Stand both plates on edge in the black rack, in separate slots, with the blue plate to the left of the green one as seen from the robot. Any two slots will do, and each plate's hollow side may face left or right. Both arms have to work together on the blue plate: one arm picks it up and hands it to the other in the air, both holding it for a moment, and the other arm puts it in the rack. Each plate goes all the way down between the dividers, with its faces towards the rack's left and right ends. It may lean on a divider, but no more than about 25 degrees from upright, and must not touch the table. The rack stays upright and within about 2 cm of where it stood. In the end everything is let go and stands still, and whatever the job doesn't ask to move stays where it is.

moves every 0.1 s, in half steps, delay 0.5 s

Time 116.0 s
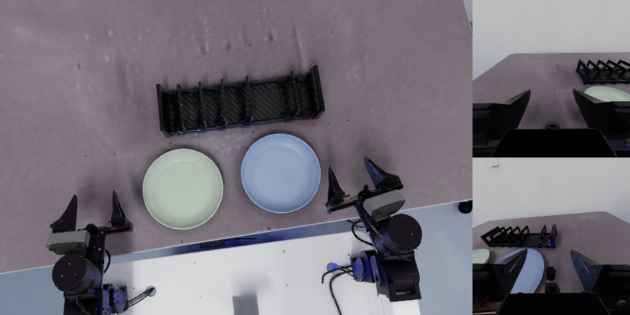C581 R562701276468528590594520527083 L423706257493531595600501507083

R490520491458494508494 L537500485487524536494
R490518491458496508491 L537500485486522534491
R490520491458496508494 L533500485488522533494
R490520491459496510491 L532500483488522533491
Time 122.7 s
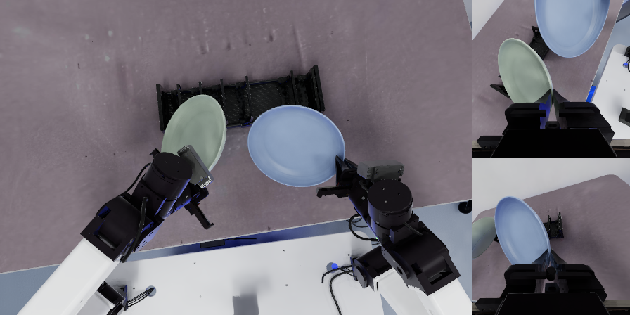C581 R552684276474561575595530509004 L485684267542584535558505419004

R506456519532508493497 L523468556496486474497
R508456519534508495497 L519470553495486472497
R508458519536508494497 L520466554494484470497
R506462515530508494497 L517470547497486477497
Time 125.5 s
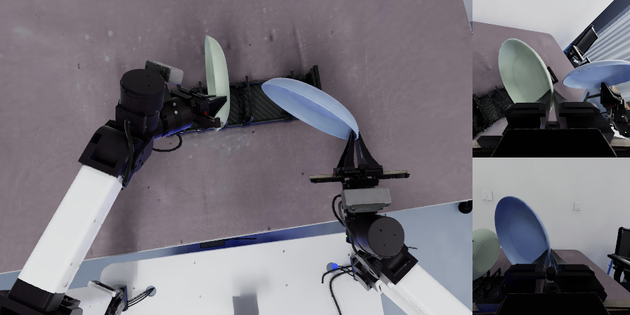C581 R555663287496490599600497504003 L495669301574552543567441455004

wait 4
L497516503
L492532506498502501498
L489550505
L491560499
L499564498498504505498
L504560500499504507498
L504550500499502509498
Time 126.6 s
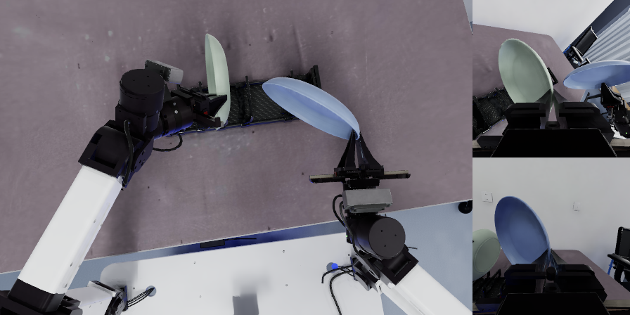C581 R555662286496489599600498504003 L494669301574552543567442455004

L504544500499500509498
L504538500500500511498
L504536500497502510498
L504534498497502510498
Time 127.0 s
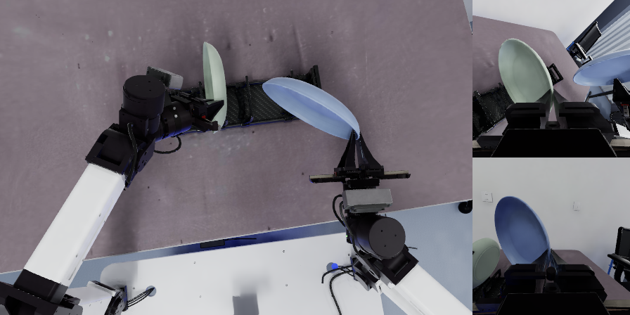C581 R555662286496489599600498504003 L493679302573554542568443455004

L502530499497500508498
L502526499497500508498
L501526497497500508498
L503528497497500508498
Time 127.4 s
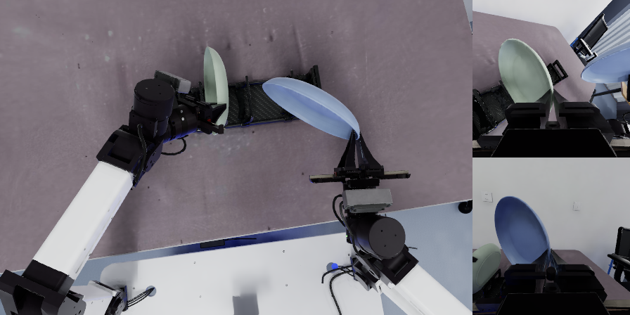C581 R555663286496489599600498504003 L494685302570557542571446454004

L501522497
L499518498
L497512499
L499512498
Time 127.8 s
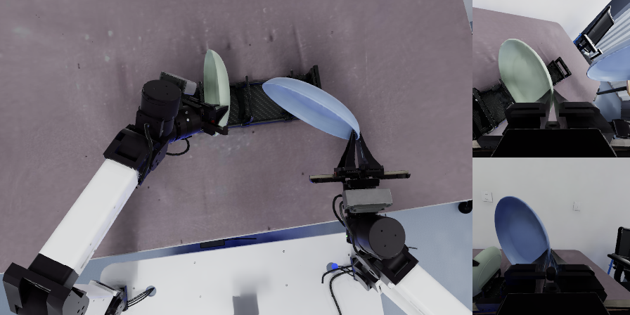C581 R555663286496489599600498504003 L495689302568560542573449455004

L499512498
L499510498
L499506498
L499506498
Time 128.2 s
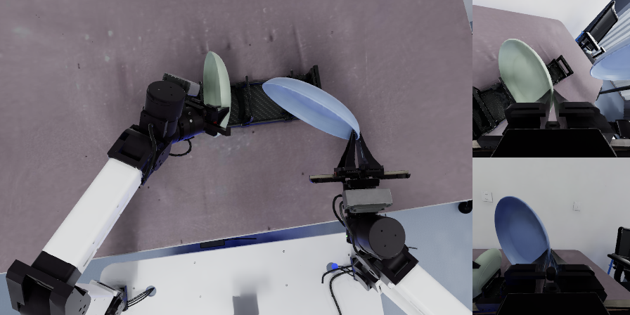C581 R555663286496489599600498504003 L495691302567562542574450455004

L499506498
L499506498
L499506498
L499504498
L499504498
L499504498
L499504498
L499504498
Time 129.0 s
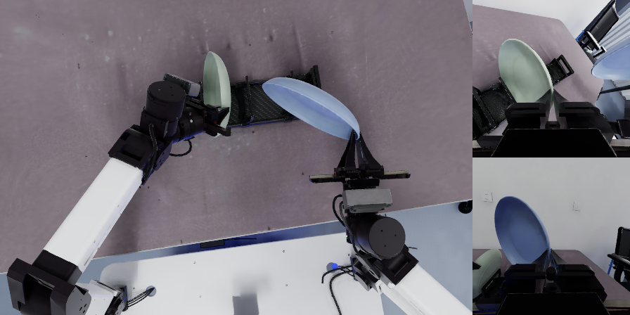C581 R555663286496489599600498504003 L495691302567562541574451455004

hold
L499504498
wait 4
L500502500500500500514
L500500500500500500506
L501496502502500499505
L500490506
L501490508504498500507
L501490508504498498507
L489478500503496497510
L478466494501494493507
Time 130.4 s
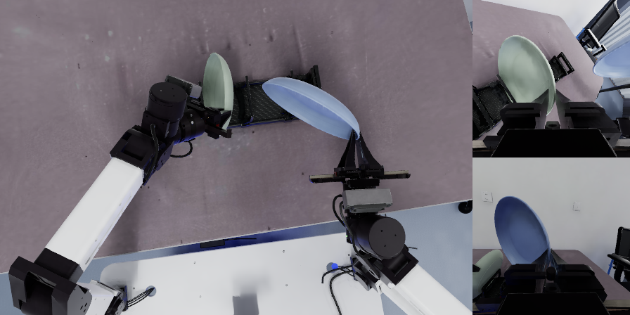C581 R555663286496489599600498504003 L496693301567563539574450455011

L474448485499488487511
L483436479495482483508
L509430479492476475506
L527430482489472474500
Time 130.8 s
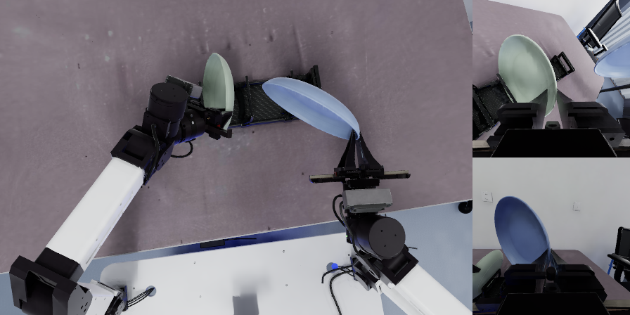C581 R555663286496489599600498504003 L495693301566564540575450456018

L539430484489470472500
L540426488489468472500
L539418490490468470500
L539418490490468470500
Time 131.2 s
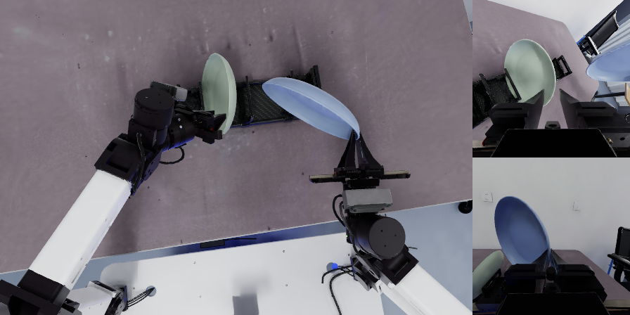C581 R555663286496489599600498504003 L491686297566561543575444465030

L539418489490466470500
L538420487488466470500
L539418490488466470505
L540418492488466470505
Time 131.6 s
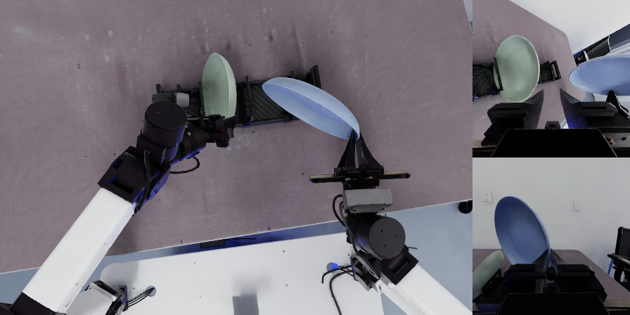C581 R555663286496489599600498504003 L498677293566557549571431485032

L543420495488466470500
L543424495486466471500
L543424495486468471500
L541426494487468473500
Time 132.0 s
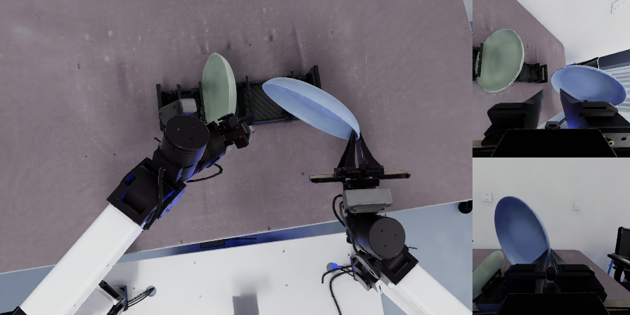C581 R555663286496489599600498504003 L506665290564551557560420505033

L541426494487468473500
L543426493484466472500
L533440495488472477500
L520456496491478482500
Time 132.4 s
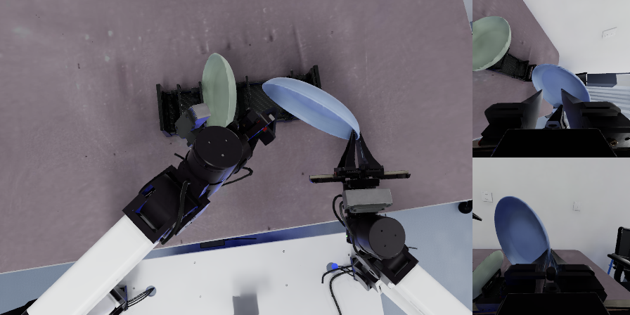C581 R555663286496489599600498504003 L516653288559547565544413523036

L506472500495488489500
L500482500500494494500
L496486502
L496486502
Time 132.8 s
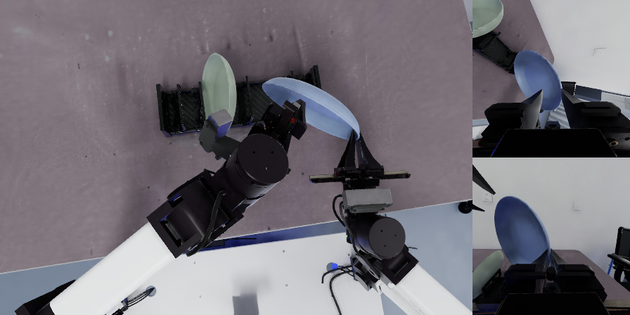C581 R555663286496489599600498504003 L525641287553545572524411538036

L498486501
L498486501
L498486501
L497488499
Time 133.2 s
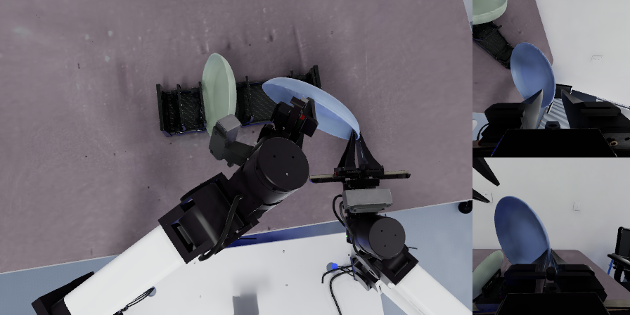C581 R555663286496489599600498504003 L527638287550545574517411543036

L499490498
L500494500
hold
hold
hold
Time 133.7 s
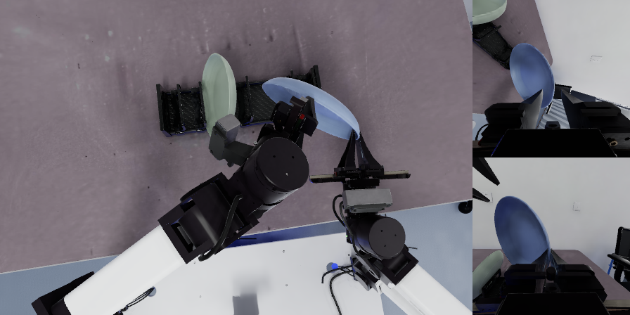C581 R555663286496489599600498504003 L527637287550544574516411542036

L515508509504500505500
L524512516508500510500
L527516519509500511500
L522514517506500510500
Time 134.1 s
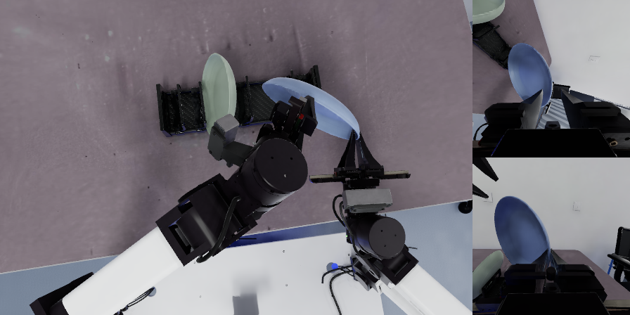C581 R555663286496489599600498504003 L527636287550543575515410542036

L516508513505500507500
L513508510505500507500
L512508508505500507500
L513508510505500507500
L513508510504500505500
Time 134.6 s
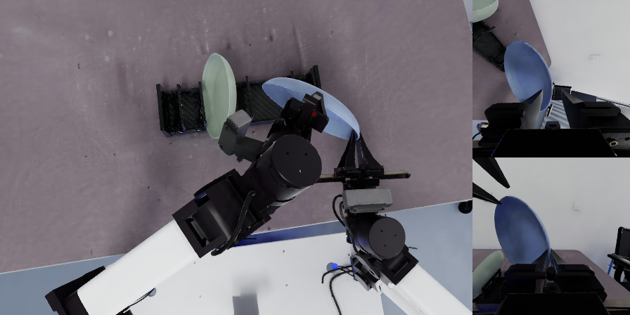C581 R555663286496489599600498504003 L531638289548543577519410538036

L512508508504500505500
L508506503502500504464
L504504500501500502464
L501504502501500502478
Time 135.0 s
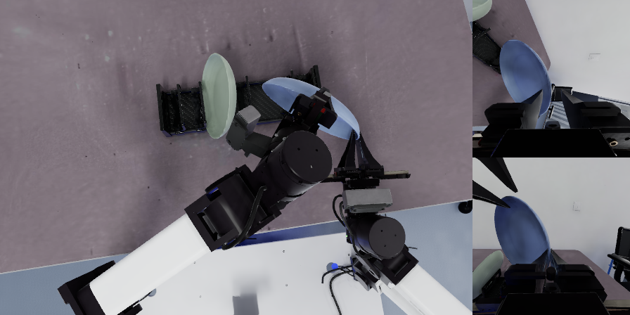C581 R555663286496489599600498504003 L533639291547542578522409535036

R498504501 L500502504
R498504501 L500502504
R496504502
R496502500
